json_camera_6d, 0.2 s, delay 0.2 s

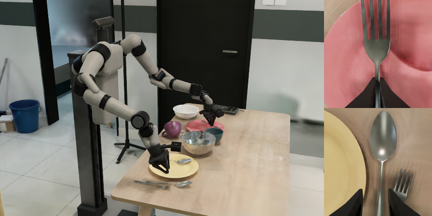R 20 258 1524, 44 81 38, -14 48 -86, 26. L 286 93 2085, 20 92 35, -84 34 -42, 5. Camera 840, 0 -94 -34
{"right": {"position": [0.020, 0.258, 1.524], "rotation": [0.885, -0.329, -0.329, -0.142, 0.482, -0.864], "gripper": 0.026}, "left": {"position": [0.286, 0.093, 2.085], "rotation": [0.503, 0.210, -0.838, -0.841, 0.341, -0.420], "gripper": 0.005}}

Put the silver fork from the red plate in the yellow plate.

{"right": {"position": [0.020, 0.258, 1.524], "rotation": [0.885, -0.329, -0.329, -0.142, 0.482, -0.864], "gripper": 0.027}, "left": {"position": [0.287, 0.060, 2.072], "rotation": [0.507, 0.212, -0.836, -0.841, 0.335, -0.425], "gripper": 0.000}}
